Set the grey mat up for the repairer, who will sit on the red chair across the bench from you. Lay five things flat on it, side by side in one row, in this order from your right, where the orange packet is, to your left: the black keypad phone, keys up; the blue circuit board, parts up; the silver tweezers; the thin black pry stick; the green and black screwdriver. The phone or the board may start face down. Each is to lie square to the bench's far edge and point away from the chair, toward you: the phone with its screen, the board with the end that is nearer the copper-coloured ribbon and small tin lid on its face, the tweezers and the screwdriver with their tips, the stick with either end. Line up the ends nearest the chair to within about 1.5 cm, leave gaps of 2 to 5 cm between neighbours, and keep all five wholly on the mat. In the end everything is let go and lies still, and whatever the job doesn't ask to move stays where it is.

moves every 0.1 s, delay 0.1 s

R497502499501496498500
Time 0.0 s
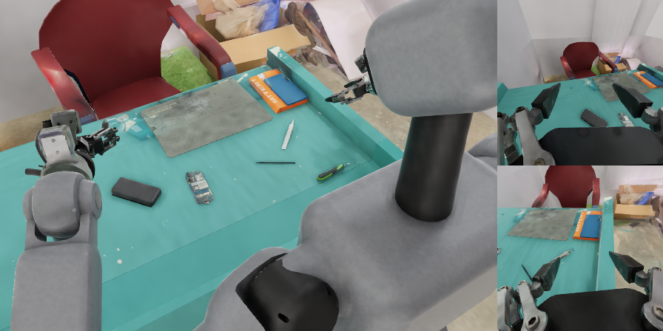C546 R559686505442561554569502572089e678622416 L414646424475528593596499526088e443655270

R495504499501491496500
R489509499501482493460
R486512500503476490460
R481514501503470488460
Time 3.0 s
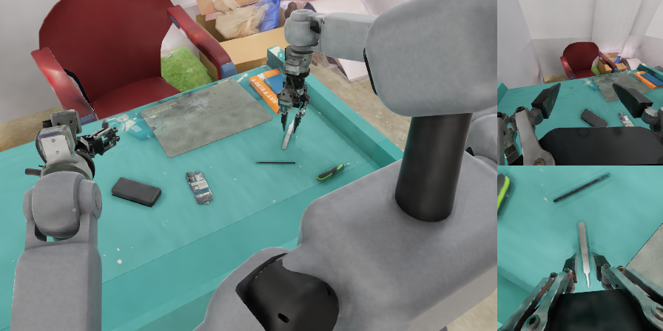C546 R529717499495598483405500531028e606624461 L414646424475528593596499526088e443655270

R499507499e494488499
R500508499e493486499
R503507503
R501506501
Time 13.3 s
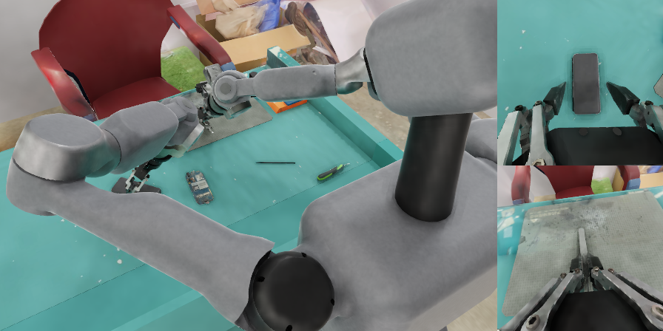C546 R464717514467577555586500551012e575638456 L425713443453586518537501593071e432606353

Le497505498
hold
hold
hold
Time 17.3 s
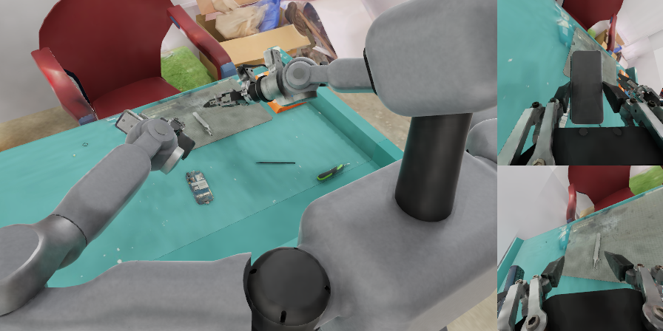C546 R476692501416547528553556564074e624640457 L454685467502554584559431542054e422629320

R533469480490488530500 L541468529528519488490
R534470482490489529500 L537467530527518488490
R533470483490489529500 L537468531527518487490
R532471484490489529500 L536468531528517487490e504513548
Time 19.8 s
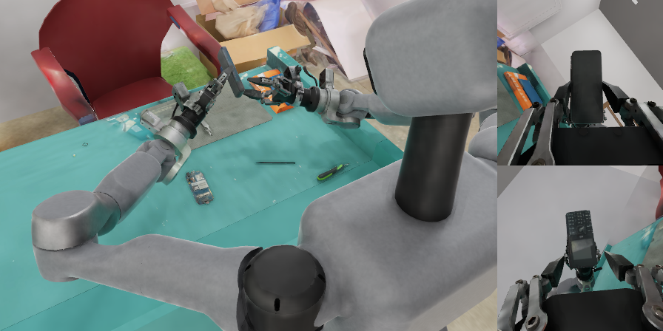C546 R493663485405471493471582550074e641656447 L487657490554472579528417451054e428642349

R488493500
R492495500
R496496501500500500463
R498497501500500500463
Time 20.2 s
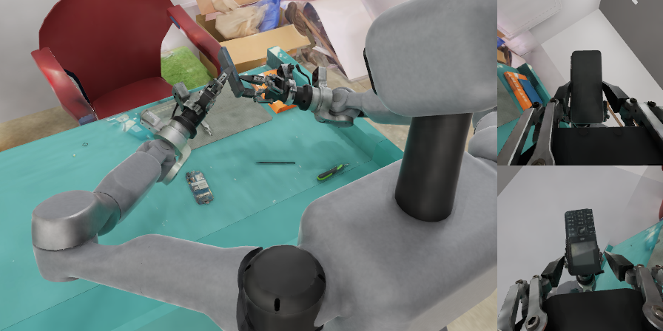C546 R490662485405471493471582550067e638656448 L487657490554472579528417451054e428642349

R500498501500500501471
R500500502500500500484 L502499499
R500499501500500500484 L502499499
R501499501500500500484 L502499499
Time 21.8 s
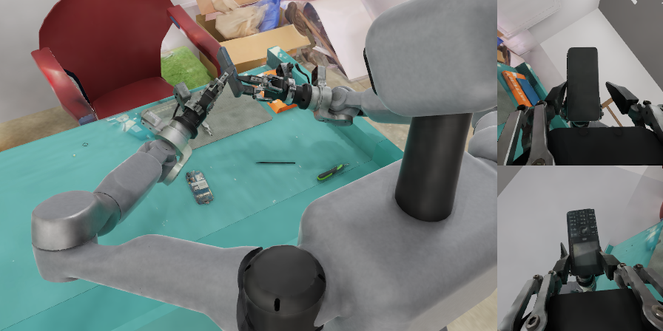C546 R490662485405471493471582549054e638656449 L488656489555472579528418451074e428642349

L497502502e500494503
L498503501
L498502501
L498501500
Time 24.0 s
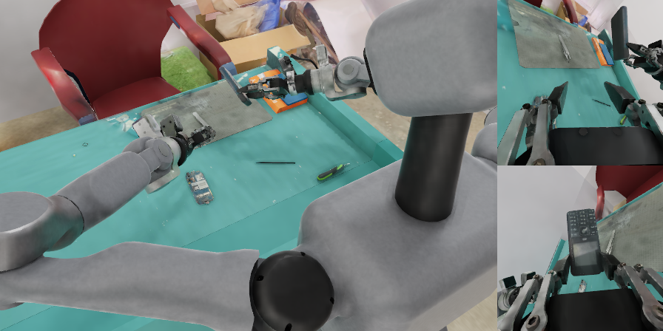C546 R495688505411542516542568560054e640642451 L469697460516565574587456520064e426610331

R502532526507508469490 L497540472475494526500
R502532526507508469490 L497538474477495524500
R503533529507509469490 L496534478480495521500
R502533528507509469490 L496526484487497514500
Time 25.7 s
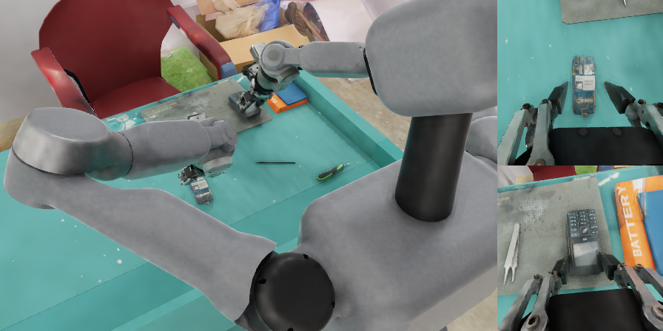C546 R499718526474587543586501551054e601632461 L466715449481586546593500538064e434601352

R500504499500500500522e496490500
R500500500500500500519e497488500
R501498502501500499507
hold
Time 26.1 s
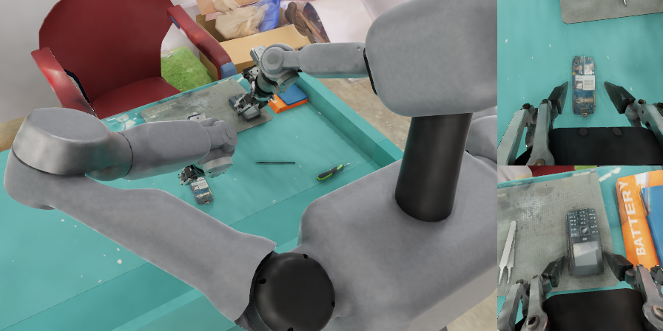C546 R499719526474587543586501550074e600630461 L466715448481586546593500538064e434602352

hold
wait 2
L498503500
L497506499500498500500
L497513499
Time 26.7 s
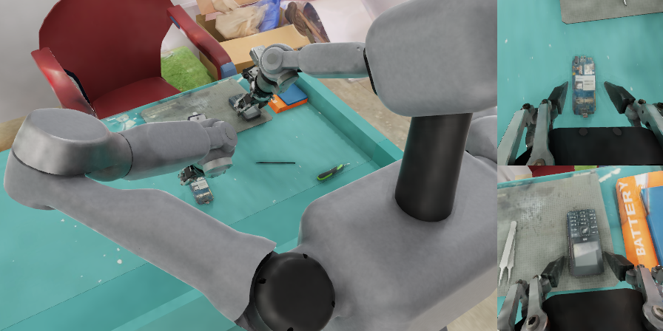C546 R499719526474587543586501550075e600630461 L466716448481586547592500538064e433602352

L497517499
L498516499
L499511500
L499505500
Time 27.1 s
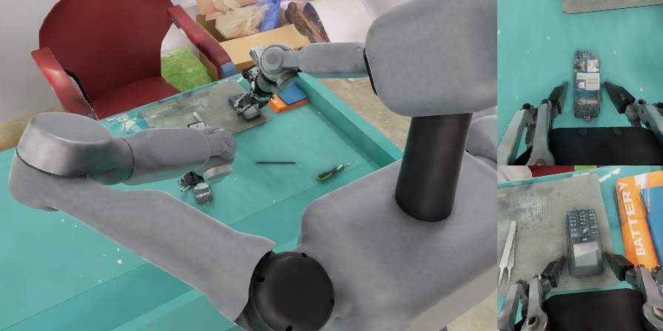C546 R499719526474587543586501550075e600630461 L465721448480586546592500539064e433605354

L499503500
L499503499
L499503499
L499503499
L499503499
L499502498
L500502498
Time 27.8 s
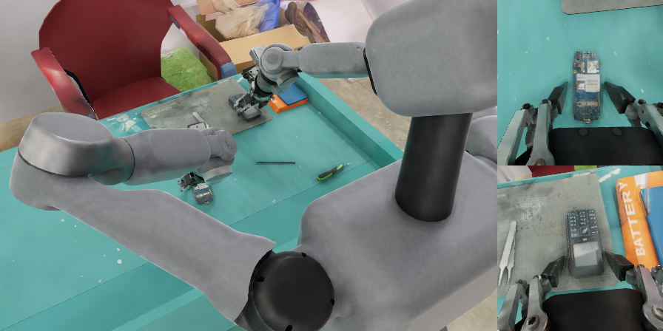C546 R499719526474587543586501550075e600630461 L465721449480586547592500539064e433605354

L500502498
L500500499499499500468
L499498499499499500468
L500499499499500500475
L500500499500500500484
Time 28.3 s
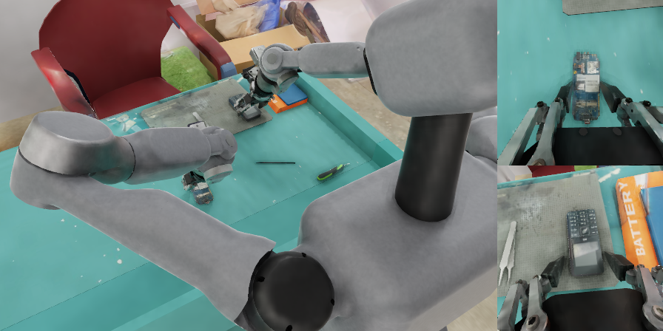C546 R499719526474587543586501550075e600630461 L465720449480586546592500540048e434604354

L500495499500500500484
L500490499500500500484
L500478500
L500468502
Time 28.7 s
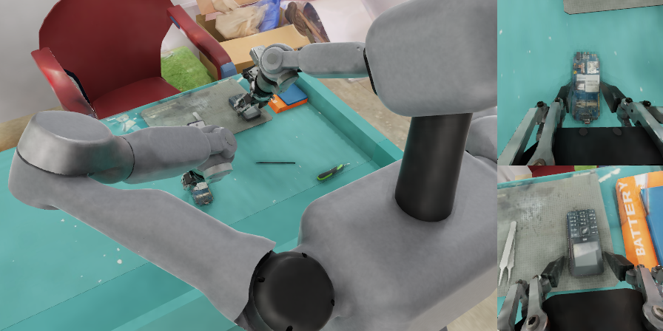C546 R499719526474587543586501550075e600630461 L465718447480587545592501540048e433603353

L500475504
L500489504e498501495
L501498501e498504498
L502498501
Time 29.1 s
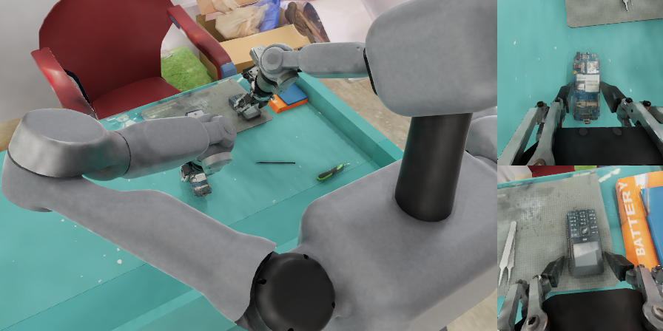C546 R499719526474587543586501550075e600630461 L465712448480587546592501540048e433601351

L501497501
L501497501
L500498502
L500498501
hold
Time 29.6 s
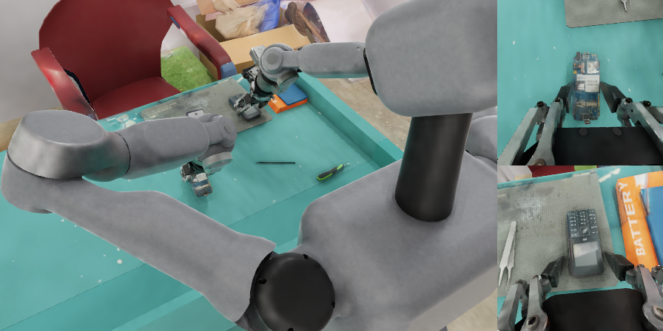C546 R499719526474587543586501550075e600630461 L465712448480587546592500540048e433601350

hold
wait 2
R500494500 L501500503500506500490
R500488500 L503501507500512500490
R499478493500494500500 L503502514500523500490
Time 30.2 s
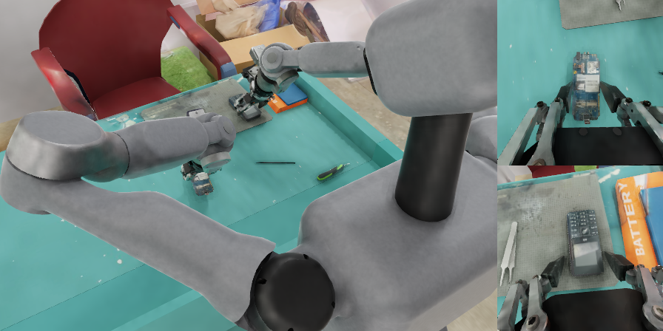C546 R499717526474587543586501550075e601628461 L467711450484586548595500531048e433601349

R499472486500489501500e516475499 L505503519500533500490
R499473473501477502488e530470497 L502503522500539501490
R500478461502467502488 L502504525499542501490
R503487449501461502491 L502505525499542500490e514493528
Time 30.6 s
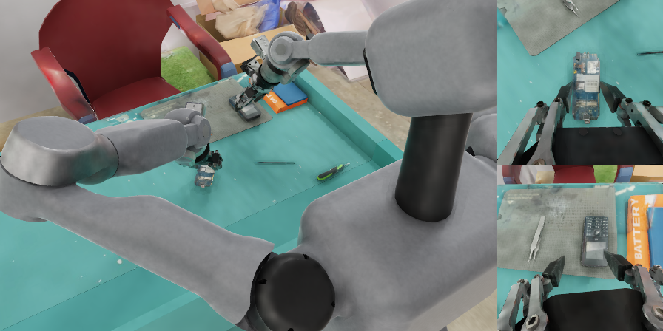C546 R496707515460585533566502575066e609620460 L472712458513586549597500474048e433602351

R502490444501457502500 L502504527499544500490e521494541
R503491443501456501500e519474492 L499504528500546502490
R502491443501456502500e507473493 L498504530500546502490
R502491450502459502500 L496509525500535502490
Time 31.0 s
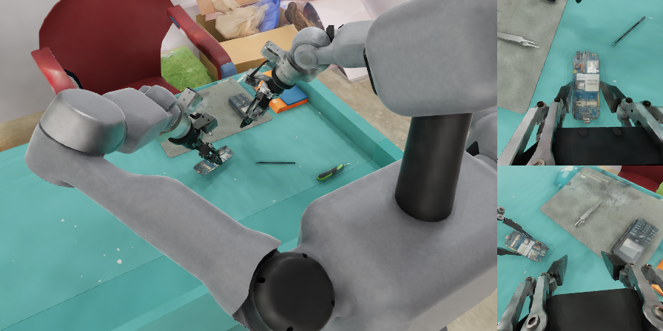C546 R495703492443582502507502600064e617613458 L477713467541586530559499420048e440603365

R502494455501463501500 L494511523501525502490
R500495469501474501500 L494515513500514501490
R500497482501484501500 L496517508500506501490
R501499492501493500500 L497514502
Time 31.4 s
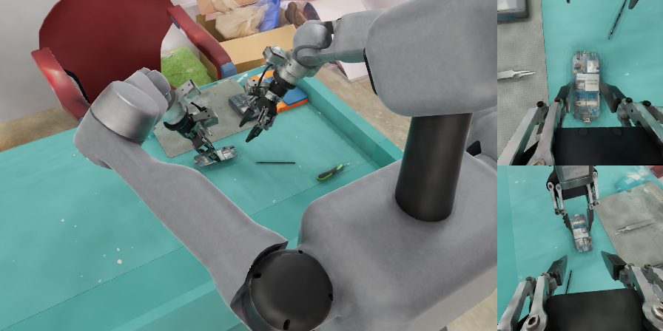C546 R495700477445581481467501595064e615608457 L476717473546587520539501408048e447611378

L499510500e497511500
L499505499500500500516e496509498
L501501500500500499516
L501501499500500500514
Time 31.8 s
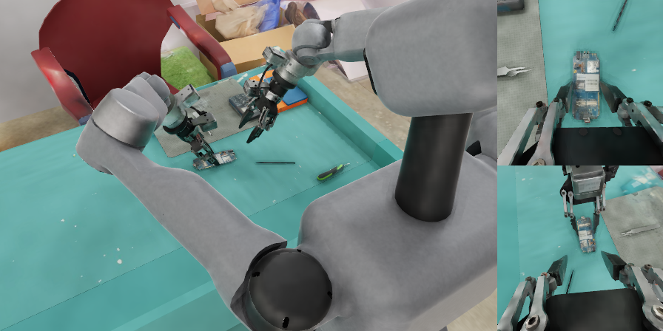C546 R495700477446582480466500594064e615607457 L475720473546587520538501408058e447614379

Re497496499 L501502499500500500505
Re497496499 L501502499
hold
hold
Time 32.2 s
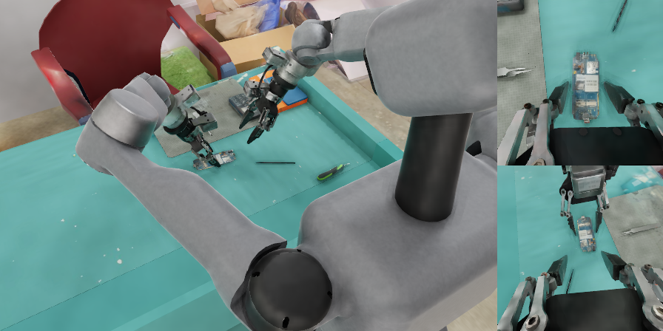C546 R495700477446582480466500594064e614606457 L476720473546587520538501408063e446614378

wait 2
L501495499
L502489498500499500500
L510481489501492498460
L518476481502486497460
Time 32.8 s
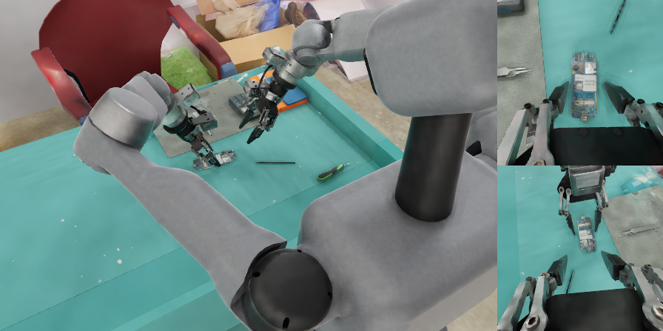C546 R495700477446582480466500594064e614606457 L476716473545586523544502410054e443611373

R493504499 L532478462503480495465
R487508498 L544480453504476493484
R474517496499498500500 L548485445503476492494
R463523495499497500500 L548486449503478493500
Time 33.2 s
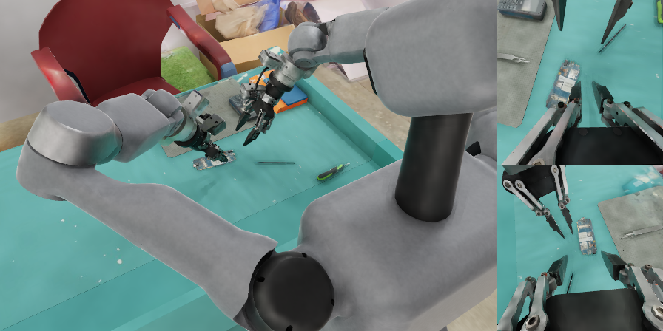C546 R490703476446582480465500594064e608608458 L486709459539581544573502432020e434604353

R459528493 L538490461502485495500
R461528493500498500500 L529493472501492497500
R473521496 L513496487500496499500
R483514499 L506498495
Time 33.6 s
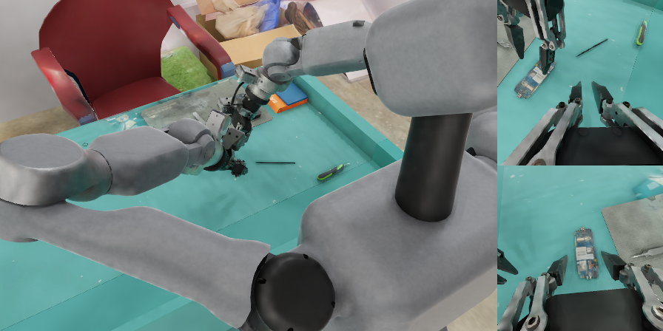C546 R476714473447582478462500592064e595614459 L497706448535578552583499445020e429604341

R493506502
R497502501
hold
hold
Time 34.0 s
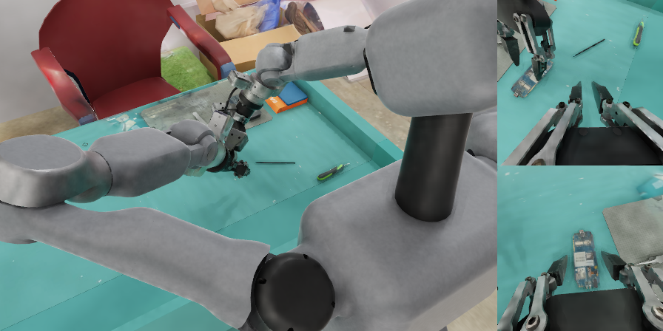C546 R474715473447582478462500593064e592616459 L497706448535578552583499445020e429604341

R499503501
R499506501
R499512500
R499516500
R501515500
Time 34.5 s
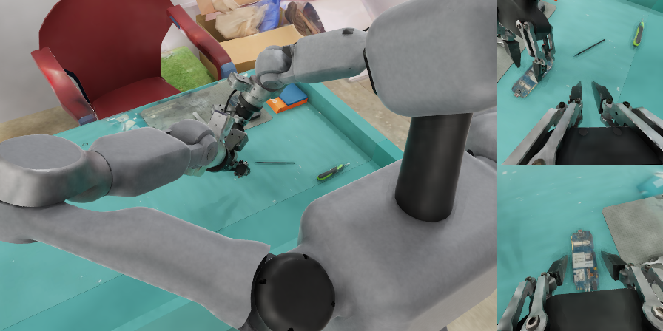C546 R474719473446581478462500593064e591617459 L497706448535578552583500445020e429604341

R502511500
R501505501500500500467
R501502501500499500467
R502502501500499499475
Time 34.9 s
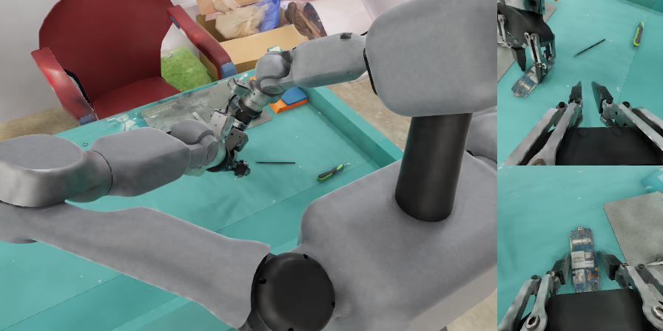C546 R473720473446581478462500592048e591619459 L497706448535578552583500445020e429604341

R502502500500500499484
R502497500500500499484
R502492500500500499484
R502480500
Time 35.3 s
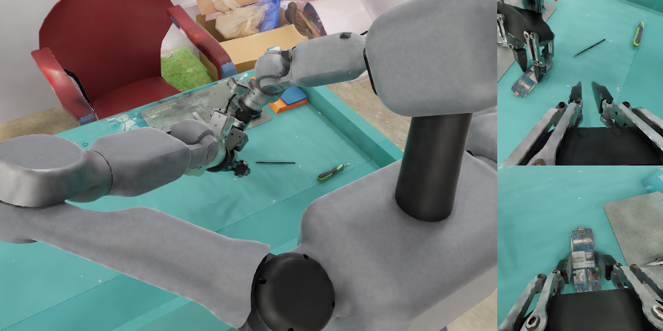C546 R474719473447582477462501592048e591618459 L497706448535578552583500445020e429604341

R501470501
R499477502
R498489501
R500497499
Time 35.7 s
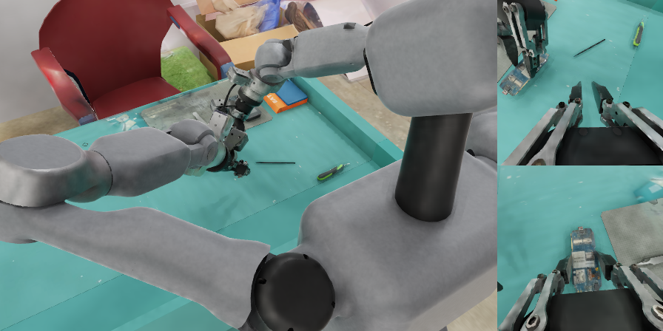C546 R474712474447582478462500592048e592614459 L497706448535578552583500445020e429604341

R500498500
R500498500
R500498501
R500498501
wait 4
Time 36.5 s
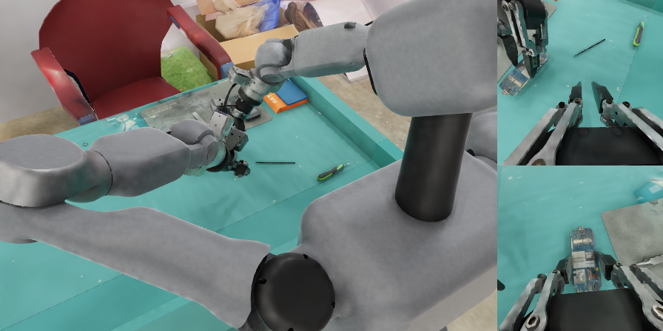C546 R474712473447582477462501592048e593614459 L497706448535578552583500445020e429604341

R500500506500505500490
R500500512500510500490
R502501525500521500490
R502502535500530500490
R504504541500536500490
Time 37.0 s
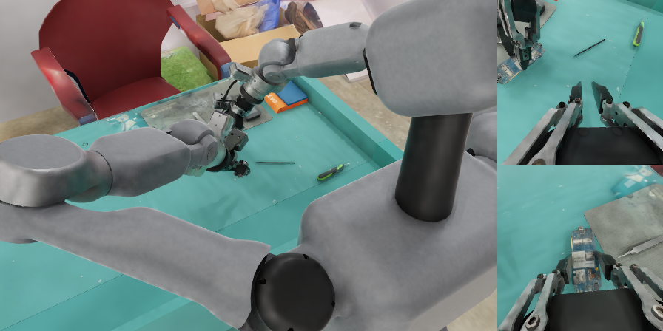C546 R474712485443582495491500600048e596616459 L497706448535578552583500445020e429604341

R504504543499539500490
R504504544499540500490e495507501
R503504546499541500490e483504500
R502505546501539499490
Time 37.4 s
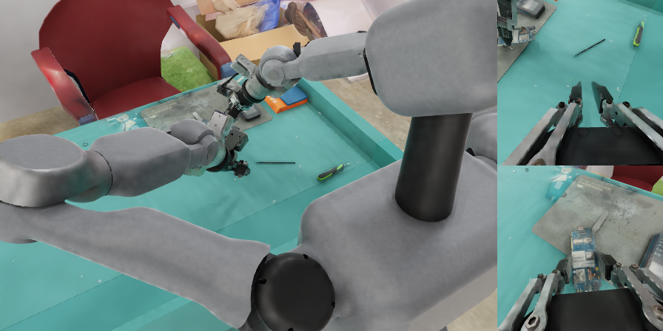C546 R477713507451582531555501583048e595621460 L497706448535578552583500445020e429604341

R500505545501538499490
R499509535500530500490
R498511527500523500490
R500512516500514500490
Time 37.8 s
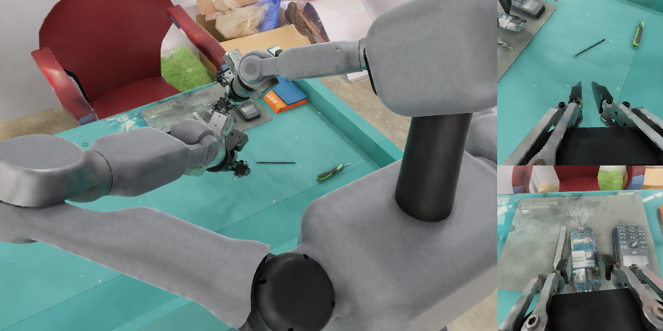C546 R477715521468582548584501555048e586625459 L497706448535578552583500445020e429604341

R498510506500506500490
R499507501
R500504500
hold
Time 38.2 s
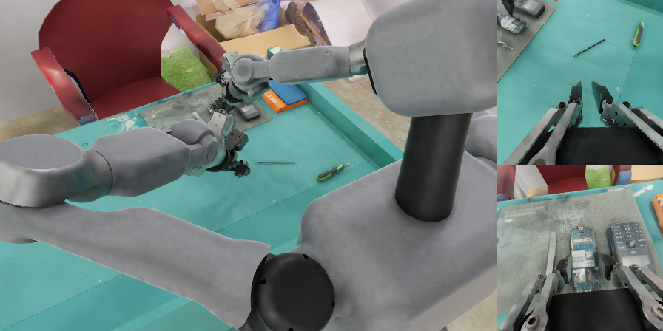C546 R477717522469582549585501552048e582627459 L497706448535578552583500445020e429604341

Re497496499
Re497496499
hold
hold
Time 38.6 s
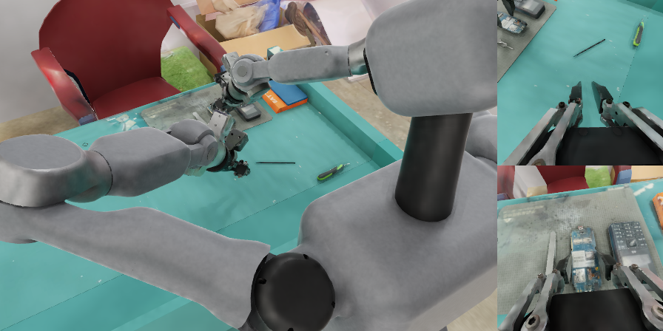C546 R477717522469582549585501552048e582626459 L497706448535578552583500445020e429604341

hold
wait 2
R500504500
R500508500
R501507500500501500516
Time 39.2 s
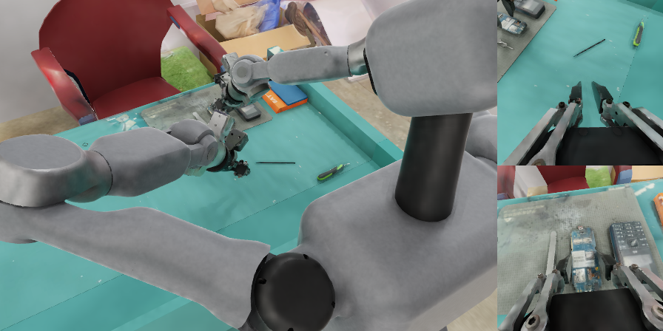C546 R477718522469582549585501552048e582626458 L497706448535578552583500445020e429604341

R502505500500501499516
R501501500500500500514
R500501500499500500505
R501501501
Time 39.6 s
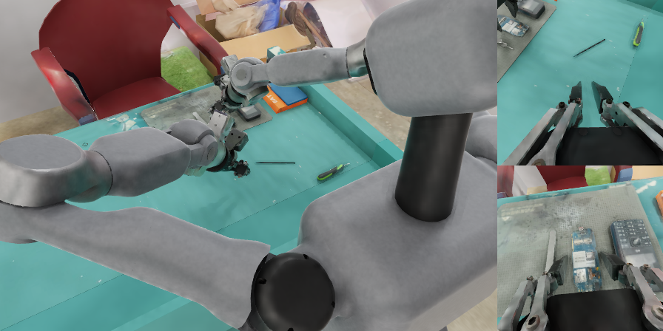C546 R477719522469582549586501552062e581627458 L497706448535578552583500445020e429604341

R502501502
hold
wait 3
R500494500
R500489499
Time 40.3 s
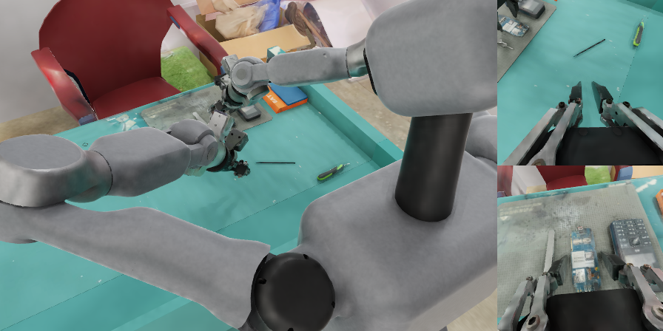C546 R477719522470582548586501552062e583626459 L497706448535578552583500445020e429604341

R508481494500495501500
R516477488500490501500
R533481479498483501471 L503501503500505500500
R543488468497477502471 L506502506500509500500e506493513
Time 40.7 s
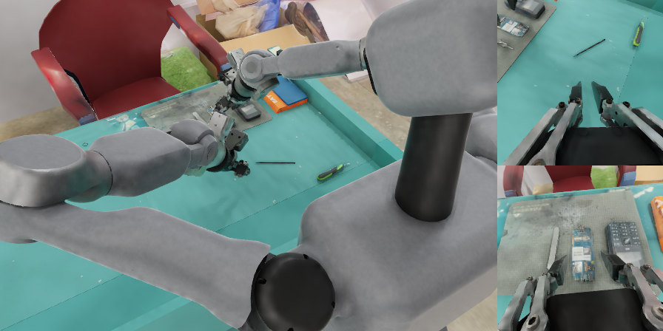C546 R482712516462582542577503564056e595622459 L498706448536578551582499442020e430604343

R556496462496473502478 L511505516501516500500e510495528
R559500457496471502494 L515508521501523500500
R560501456496471503500e570484484 L518511529501530500500
R559500457495471503500e561484481 L520512534501534500500
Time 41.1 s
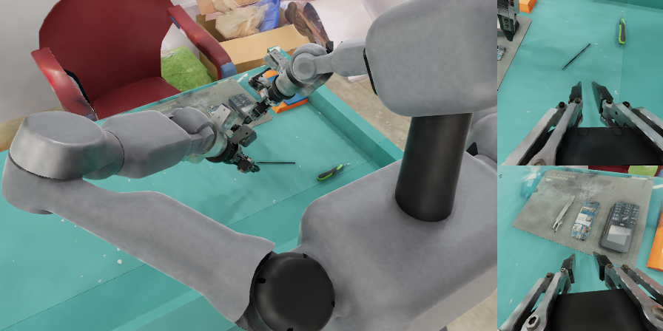C546 R505711497444581514538511592035e625616456 L508709455555577532551499414020e438605361

R561500460496471502500 L520511538501535500500
R559500461496472502500 L519511539501534500500
R558500460496472503500 L514512535502527500500
R557499460496471503500 L511512530502521500500
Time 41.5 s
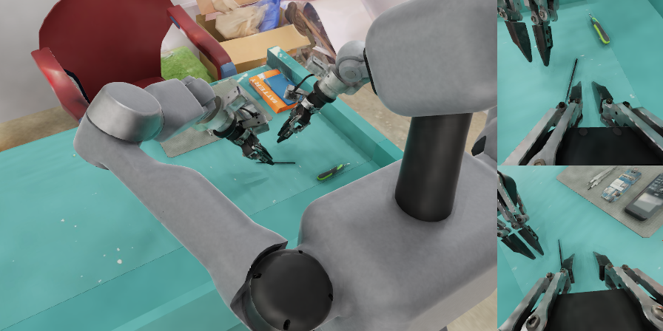C546 R525711481441580487500516599035e642614450 L517712465564577507511500401020e450613381

R557500461496471503500 L504510519501513500500
R556500462496472503500 L502507514501506500500e512525514
R550502468497476502500 L497504507e500517503
R542504473498479502500 L500501503
